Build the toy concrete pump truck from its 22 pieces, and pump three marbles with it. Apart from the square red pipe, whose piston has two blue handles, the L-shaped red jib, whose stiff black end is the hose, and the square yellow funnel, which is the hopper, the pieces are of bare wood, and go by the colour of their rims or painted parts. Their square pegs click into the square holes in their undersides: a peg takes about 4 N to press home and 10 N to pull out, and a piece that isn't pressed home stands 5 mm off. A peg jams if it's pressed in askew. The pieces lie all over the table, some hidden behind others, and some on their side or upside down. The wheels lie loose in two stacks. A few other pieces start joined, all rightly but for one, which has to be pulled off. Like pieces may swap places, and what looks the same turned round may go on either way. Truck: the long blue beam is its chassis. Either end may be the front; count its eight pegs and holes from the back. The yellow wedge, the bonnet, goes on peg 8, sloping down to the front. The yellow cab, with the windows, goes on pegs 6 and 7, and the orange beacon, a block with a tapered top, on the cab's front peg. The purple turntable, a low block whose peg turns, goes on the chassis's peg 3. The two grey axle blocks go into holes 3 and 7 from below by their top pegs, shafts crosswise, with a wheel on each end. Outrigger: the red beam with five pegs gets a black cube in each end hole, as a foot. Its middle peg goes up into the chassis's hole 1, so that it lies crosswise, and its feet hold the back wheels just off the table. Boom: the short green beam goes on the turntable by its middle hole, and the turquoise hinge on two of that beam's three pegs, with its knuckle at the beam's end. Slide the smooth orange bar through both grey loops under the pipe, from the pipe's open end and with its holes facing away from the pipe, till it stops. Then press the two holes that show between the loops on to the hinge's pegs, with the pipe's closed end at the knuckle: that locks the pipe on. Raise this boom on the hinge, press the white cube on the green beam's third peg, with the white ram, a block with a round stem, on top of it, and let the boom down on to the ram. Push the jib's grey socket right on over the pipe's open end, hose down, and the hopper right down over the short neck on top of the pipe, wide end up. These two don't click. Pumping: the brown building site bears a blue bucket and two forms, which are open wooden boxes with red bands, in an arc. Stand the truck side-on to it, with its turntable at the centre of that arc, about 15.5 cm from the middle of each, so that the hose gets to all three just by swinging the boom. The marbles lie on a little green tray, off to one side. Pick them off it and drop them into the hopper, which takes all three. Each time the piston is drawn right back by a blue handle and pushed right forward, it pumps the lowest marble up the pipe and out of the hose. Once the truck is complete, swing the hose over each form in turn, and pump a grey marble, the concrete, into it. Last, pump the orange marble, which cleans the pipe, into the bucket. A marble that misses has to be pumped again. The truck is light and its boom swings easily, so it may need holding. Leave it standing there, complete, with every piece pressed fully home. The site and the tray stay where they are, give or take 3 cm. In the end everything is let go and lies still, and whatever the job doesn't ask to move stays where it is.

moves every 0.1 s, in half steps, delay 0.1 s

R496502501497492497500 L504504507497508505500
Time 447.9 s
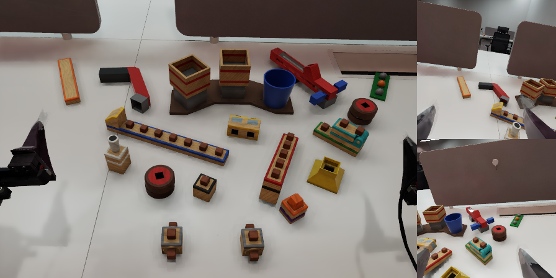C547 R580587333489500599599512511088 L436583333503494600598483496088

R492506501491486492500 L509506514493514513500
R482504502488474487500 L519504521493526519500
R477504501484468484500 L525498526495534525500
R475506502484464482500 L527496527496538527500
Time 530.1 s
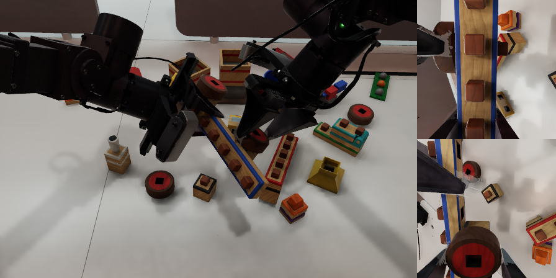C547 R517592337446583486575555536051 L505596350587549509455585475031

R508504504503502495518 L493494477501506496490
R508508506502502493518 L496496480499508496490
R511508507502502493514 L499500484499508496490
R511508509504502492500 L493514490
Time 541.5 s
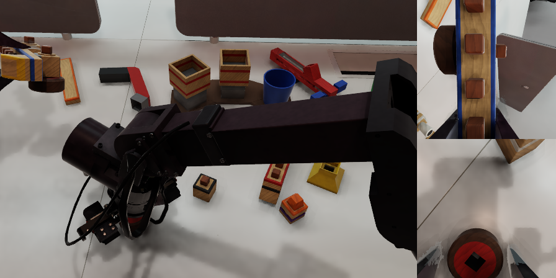C547 R470629326479594526578500563068 L428585375554547570512414549031

R500506500499500498460
R500506500499500498460
R500504500499500498460
R502502499499500498460
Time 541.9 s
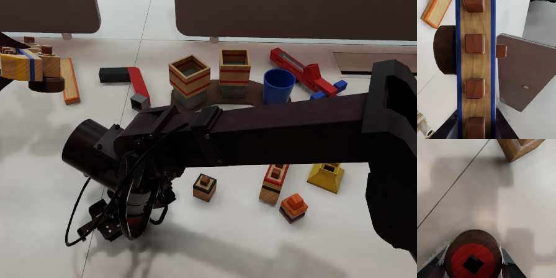C547 R470630326479594526578500563052 L428585375554547570512414549031

R502502499499500498460
R502502499500500500460
hold
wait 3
R508476499
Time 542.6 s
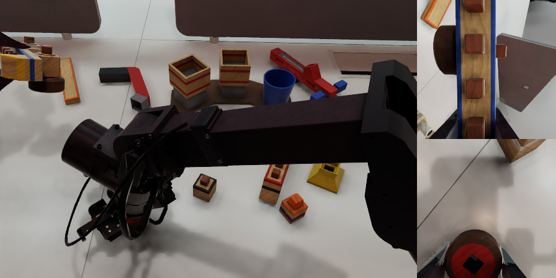C547 R470630326479594526577500563052 L428585375554547570512414549031

R515450500
R527428504498504501490
R530416509497508505490
R533418511495512506490
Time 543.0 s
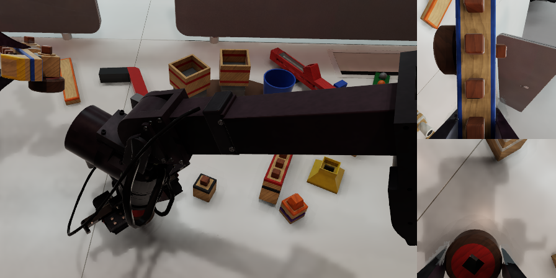C547 R475621327480595525578500562052 L428585375554547570512414549031

R539428511494516506490
R546434513492520507490
R551436515490524507490
R554440517488524508490 L518504496
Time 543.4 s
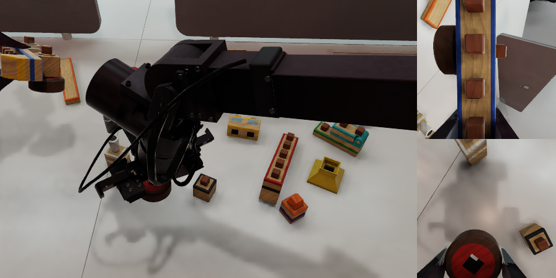C547 R483609330480595523585505552052 L428585375554547570512414549031

R554442517488524508490 L535506491503500503490
R553442515488526510490 L546504485505500503490
R548444518488526510490 L558500484508500506490
R543448522488526510490 L566504483508500506490
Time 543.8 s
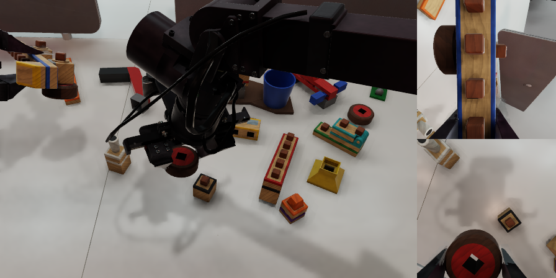C547 R493599334479596519592513537052 L436587372553547571515413547031

R539450525488526508490 L570506482509500508490
R525464513492516507490 L541502489508498504490
R520468517492516507490 L541500491508496504490
R521466525490520509490 L555504487508496506490
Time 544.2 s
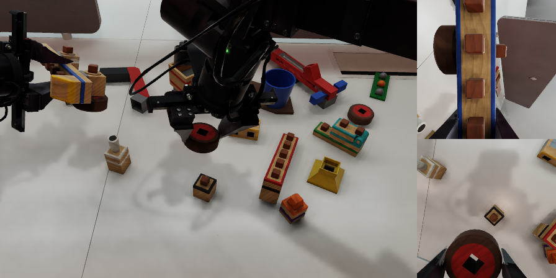C547 R499592338477596516595519525052 L447588369551546573519412543031

R527462538490524509490 L572504481511500507490
R517478522493516504490 L539500492508498504490
R514482519491516505490 L537500492508496504490
R513478527488520508490 L553504487508496506490
